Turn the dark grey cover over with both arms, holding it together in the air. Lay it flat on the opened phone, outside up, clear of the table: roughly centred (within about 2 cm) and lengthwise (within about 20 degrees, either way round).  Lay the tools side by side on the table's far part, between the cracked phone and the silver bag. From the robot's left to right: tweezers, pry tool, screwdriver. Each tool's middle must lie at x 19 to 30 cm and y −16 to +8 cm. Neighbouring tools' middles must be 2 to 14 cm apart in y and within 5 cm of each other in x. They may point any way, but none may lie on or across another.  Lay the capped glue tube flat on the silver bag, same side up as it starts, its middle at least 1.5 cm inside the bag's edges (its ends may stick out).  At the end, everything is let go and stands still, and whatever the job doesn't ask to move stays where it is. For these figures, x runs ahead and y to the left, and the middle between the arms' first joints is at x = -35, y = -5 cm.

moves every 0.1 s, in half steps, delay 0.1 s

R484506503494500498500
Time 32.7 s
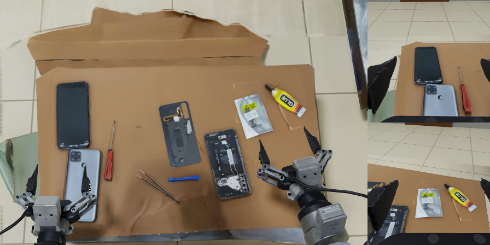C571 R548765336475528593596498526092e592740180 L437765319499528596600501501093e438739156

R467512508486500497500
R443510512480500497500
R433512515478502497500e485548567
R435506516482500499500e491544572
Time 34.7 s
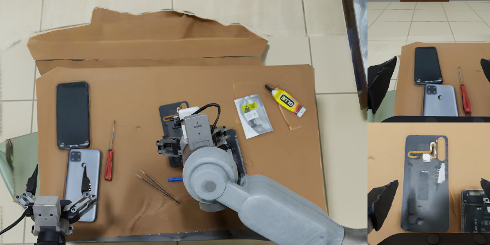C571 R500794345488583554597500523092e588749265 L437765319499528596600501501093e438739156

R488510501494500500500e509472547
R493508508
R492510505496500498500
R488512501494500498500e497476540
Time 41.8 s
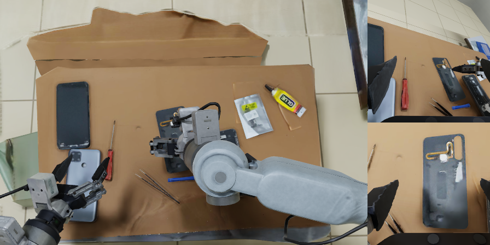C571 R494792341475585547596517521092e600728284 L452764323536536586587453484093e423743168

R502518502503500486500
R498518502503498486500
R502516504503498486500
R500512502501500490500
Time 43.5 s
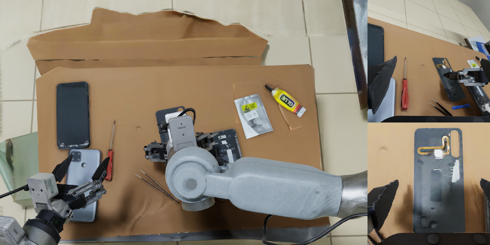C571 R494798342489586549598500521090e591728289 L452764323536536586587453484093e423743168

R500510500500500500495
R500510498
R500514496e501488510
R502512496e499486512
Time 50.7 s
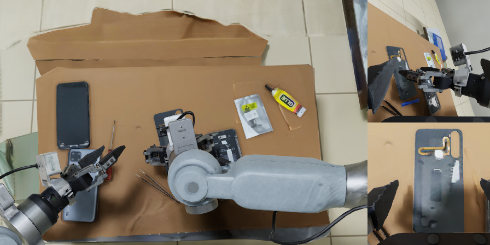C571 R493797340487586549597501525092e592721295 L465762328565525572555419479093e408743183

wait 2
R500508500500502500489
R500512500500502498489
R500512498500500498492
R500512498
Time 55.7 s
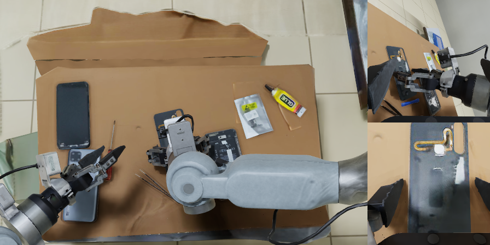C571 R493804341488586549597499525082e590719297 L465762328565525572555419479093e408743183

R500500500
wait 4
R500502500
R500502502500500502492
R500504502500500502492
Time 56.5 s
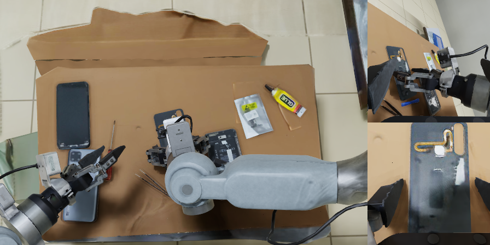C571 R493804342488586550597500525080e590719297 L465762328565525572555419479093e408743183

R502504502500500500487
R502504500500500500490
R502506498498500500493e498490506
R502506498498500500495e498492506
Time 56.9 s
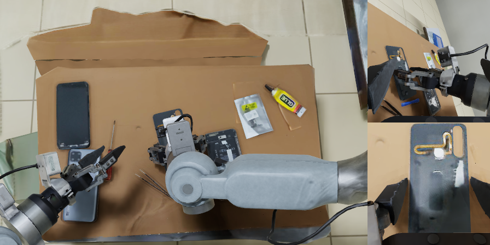C571 R493803342487586550597500525073e590719297 L465762328565525572555419479093e408743183

R502506498500500498495
R504504496500500498495
R504504496498500500505
R502506496
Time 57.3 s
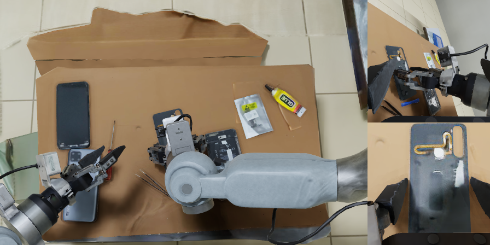C571 R493803342487586550597500525073e589718298 L465762328565525572555419479093e408743183

R502506498
R502506498
R500500500
hold
hold
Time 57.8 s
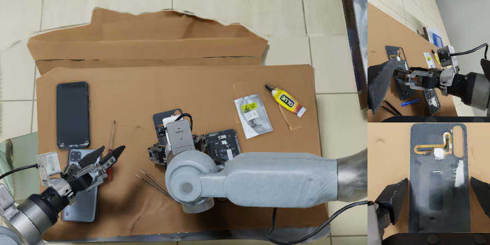C571 R493803342487586549597500525073e590718298 L465762328565525572555419479093e408743183

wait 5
R500498500
hold
R500496500
R500494500
R498494500
R498492502
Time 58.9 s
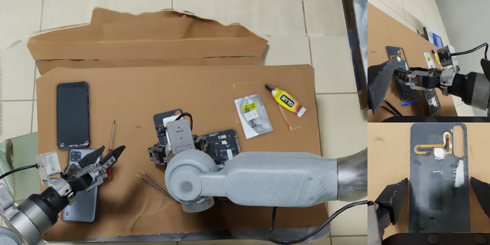C571 R493803342488586549597500525073e590717298 L465762328565525572555419479093e408743183

R498490502
R498490502e499484508
R496490504e499484510
R496490504
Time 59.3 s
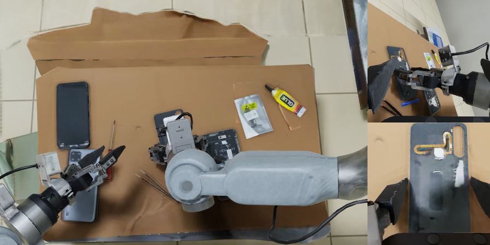C571 R493803342488586549597499525073e590716299 L465762328565525572555419479093e408743183

R496492500
R496492500
R496494502
R498496502
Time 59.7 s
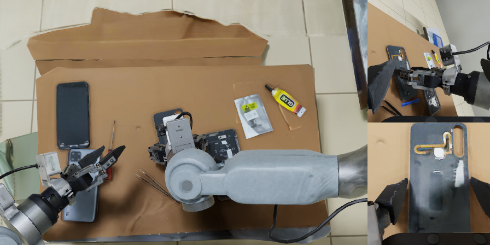C571 R493802342488586549597500525073e589715299 L465762328565525572555419479093e408743183

R498496502
R498496502
R498496502
R498496502
R498496502
R498496500
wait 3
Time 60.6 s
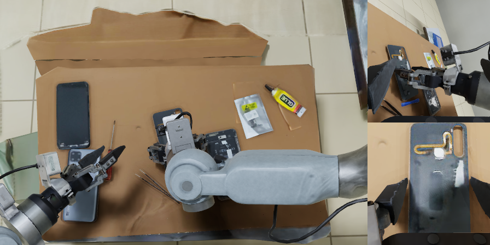C571 R493802342487586549597500525073e590715299 L465762328565525572555419479093e407743183

hold
R500492500 L502500500
R500486500502500502500 L504500502498500498500
R498476498499500508500 L508500503497504492500e461478515
R498466496497500514500 L512500505495506490500e448472525
R498456496497502522500 L514508505493508487500
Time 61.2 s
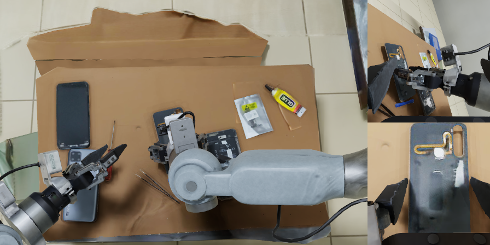C571 R493797341483586549597505525073e594714298 L466761328568523570550416480093e404741186

R497452492496502528500 L520504507493508483500
R499454488494502534500 L521504509491510479500e467488540
R499458486492502536500 L525502512490512475500e461484549
R503460488492502536500 L525508512488514473500
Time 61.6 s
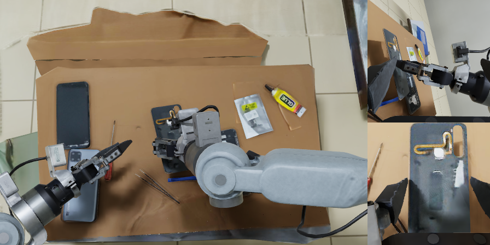C571 R492788340464582545593528523073e607710291 L472760330576515563534408482093e399740193

R499460488493502538500 L531506512488514469500
R503464486493504538500 L531506516486514469500e488502561
R503466484492502536500 L531506516486516469500e465482574
R503466486492502536500 L525510516488514473500
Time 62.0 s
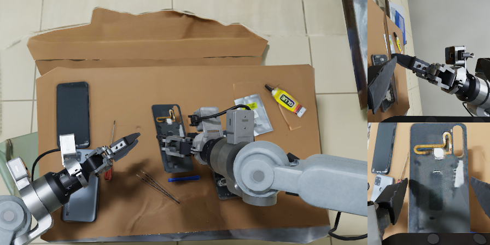C571 R492780337443571542582554520073e619708281 L479759332585500553508401487093e396740205

R503464490494504536500e544500443 L523514512488512475500
R505468488492504536500e538504444 L521510509489510479500e476478564
R503468488491502538500 L517510509491510483500e476474562
R505470490492502536500 L512508507495508488500
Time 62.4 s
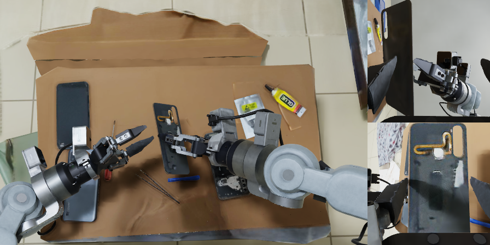C571 R491773335428557540566573516073e627707272 L484760334588490547492401494093e392738216

R507474490492504534500 L510510505495506490500
R507474490494504536500 L508506505495504492500e490484533
R507478492492502534500 L506504502e486480529
R508492499495502520500 L500504500
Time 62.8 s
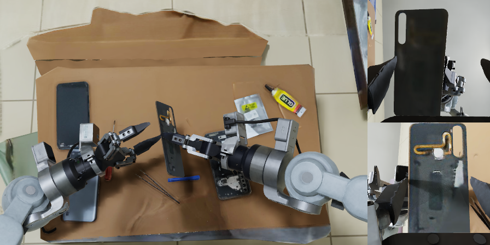C571 R491765332414535538542590510073e631706265 L487760335589485544484401498093e391735224

R506490500497502516500
R502484496495502520500 Le485478519
R504490496495502520500 Le480472525
R502496496497502512500
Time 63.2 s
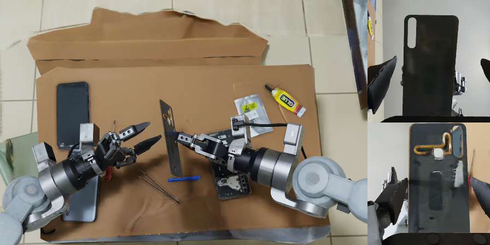C571 R492762331411524538529595508073e632707262 L486760335588485544484401498093e388732227

R502496496497502512500
R500486496497502518500 Le489480519
R502494498495502514500 Le486474523
R500496498497500510500
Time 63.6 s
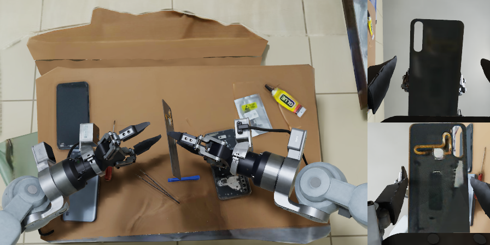C571 R492760330409517539520598505073e632708261 L486760335588485544484401498093e386729230

R500494500497500508500
hold
Re499510492 Le495490512
Re499510492 Le495490512
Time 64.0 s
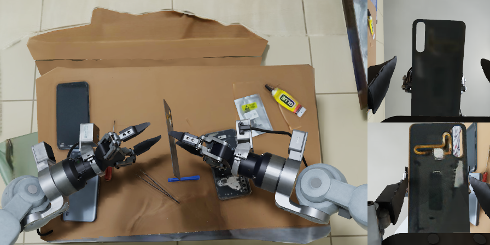C571 R492759330409514539517598504073e632709261 L486761335588485544484401498093e385727231

hold
hold
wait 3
L512496501502500498500
L522494499
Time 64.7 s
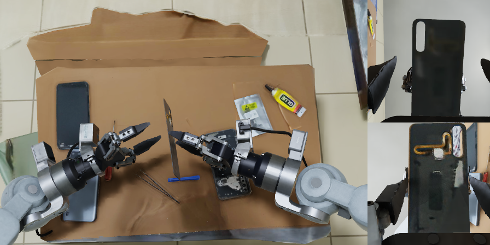C571 R492759330409514539517598504073e632710260 L487760335588485544484401497093e385726232

L528496496502502500500
L518500497e497490518
L516500497e495486520
L514498499
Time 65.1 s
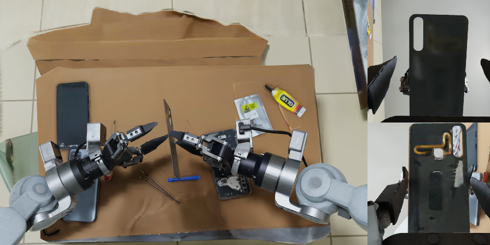C571 R492759330409514539517598504073e632710260 L490760335589484544484401497093e385726234

L516498497
L516498499
L514498499
L510498499500500500492e497490516
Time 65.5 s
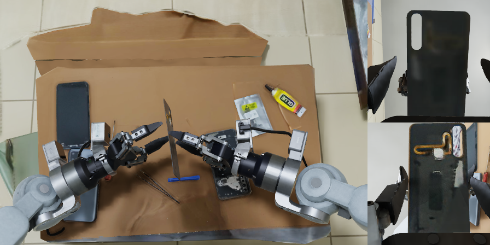C571 R492759330409514539517598504073e632710260 L493759335589484543484401496093e385725236

L510500499500500500492e497486518
L506500496500502500476
L504502498500502500479
L502500500500500500486
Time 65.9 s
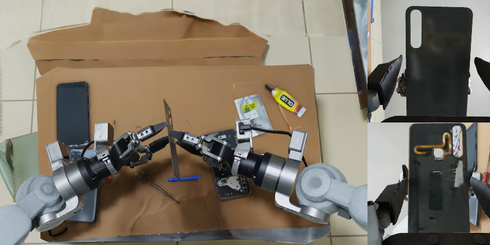C571 R492759330409514539517598504073e632710260 L494759335589484543484401497073e385723237

L502500500500500500494
L502500500500500500494e497492510
L502500500500500500494e497492510
L502500500500500500504
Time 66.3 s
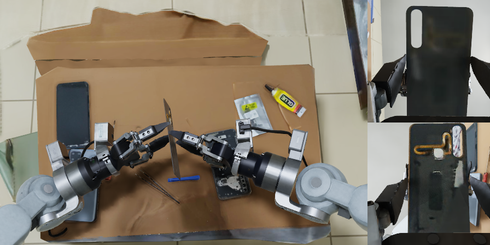C571 R492759330409514539517598504073e632710260 L494759335589484543484401496073e384723238

hold
hold
R500500498499500508500 L502500500499500508500
R500500498499500514500 L502500500499500514500
R498500498496498524500 L500500498496500524500
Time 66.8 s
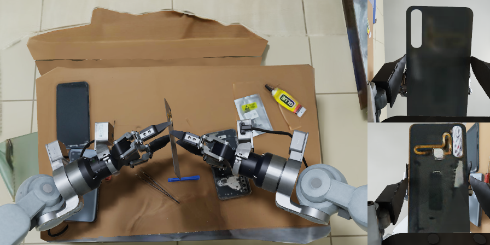C571 R492759330408510539512599504073e631712260 L494759335589489544489401497073e383720238

R498500498494498532500 L500502500496500532500
R496500500494500536500 L500502500496500536500
R496500500493500538500 L500502500495500538500
R500506498495498538520 L504506498495500538500
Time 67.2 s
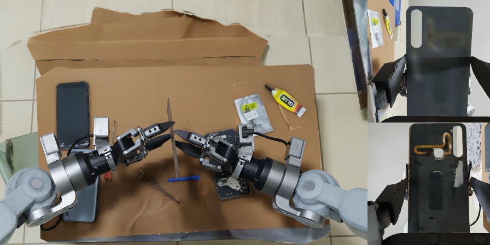C571 R492759330409488539487599500073e627719260 L494760335589513544514401501073e378712237

R506510496496498536520 L508510497496500536500
R534506498497500520515 L518520497496498536500
R562504502498500504505e522486473 L528526496496498536500
R548498505e522486477 L527512492497502518500
